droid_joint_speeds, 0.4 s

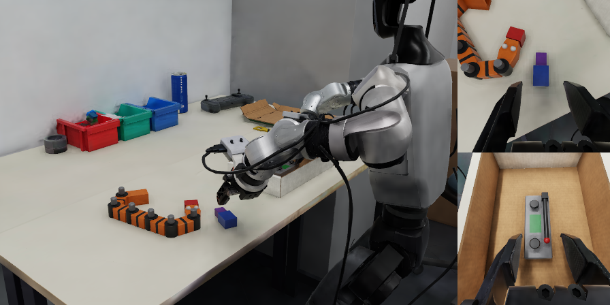R joints -52 -50 56 0 31 23 48, 274 -27 31, 0 73 -69, 100 -2 -2, 49. L joints 47 67 38 -21 -51 29 -35, 194 307 69, 60 -29 -74, -44 -90 0, 50. Camera -319 966 478, 58 -73 -35, -78 -62 0

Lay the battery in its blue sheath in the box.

[-0.03, -0.36, -0.24, -0.35, 0.31, 0.33, -0.11, 0.39, 0.00, 0.00, 0.00, 0.00, 0.00, 0.00, 0.00, 0.39]
